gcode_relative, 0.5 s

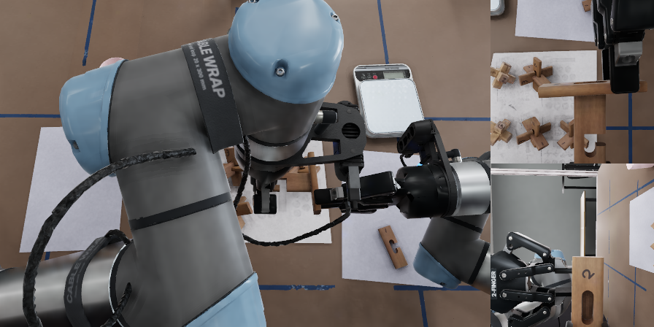R 316 -140 293, -6 99 -11, -1 -11 -99, 28. L 342 -52 299, 0 0 -100, -100 1 0, 28. Camera 182 -25 809, 34 -1 -94, 0 -100 1

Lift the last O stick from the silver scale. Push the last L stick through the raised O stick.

T1 G91 G1 X-0.1 Y0.5 Z-0.6 A0.9 B0.1 C-0.6 S0.3
T2 G91 G1 X0.0 Y0.0 Z0.0 A0.0 B0.0 C0.0 S0.4
